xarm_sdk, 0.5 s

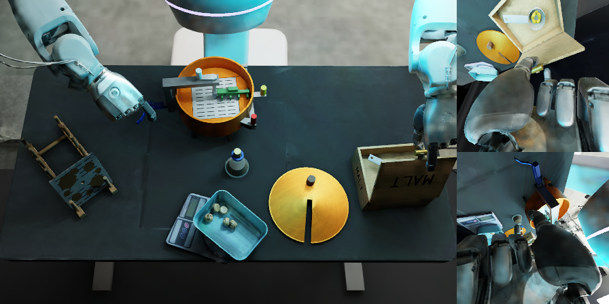R 393 -189 206, -12 22 -97, -86 -50 0, 35, tips -49 -75 199, -46 -121 201, -24 -78 97, -3 -79 92, 16 -86 82. L 542 461 230, 17 11 -98, 93 30 20, 25, tips -44 81 194, -44 116 194, -24 80 99, -4 81 93, 15 86 83. Camera 988 7 1223, -43 1 -91, 2 100 0
right.set_servo_cartesian([392.9, -188.5, 206.1, -179.8, 14.5, -59.7])
right.set_gripper_position(314)
right.move_thumb(-49.0, -75.2, 199.5)
right.move_index(-45.9, -121.3, 200.6)
right.move_middle(-24.3, -78.1, 97.4)
right.move_ring(-3.2, -79.2, 92.0)
right.move_little(15.8, -85.8, 81.6)
left.set_servo_cartesian([542.4, 461.0, 230.3, 168.6, -2.6, 108.6])
left.set_gripper_position(223)
left.move_thumb(-44.2, 80.9, 193.7)
left.move_index(-43.5, 115.5, 194.0)
left.move_middle(-23.9, 79.8, 98.6)
left.move_ring(-4.3, 80.8, 92.8)
left.move_little(14.6, 85.9, 82.6)

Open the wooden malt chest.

right.set_servo_cartesian([392.9, -188.5, 206.1, -179.8, 14.6, -59.8])
right.set_gripper_position(327)
right.move_middle(-24.4, -78.2, 97.4)
left.set_servo_cartesian([630.3, 465.4, 236.9, 181.1, -2.6, 114.0])
left.set_gripper_position(215)
left.move_index(-43.8, 116.3, 194.2)
left.move_little(14.5, 85.9, 82.5)
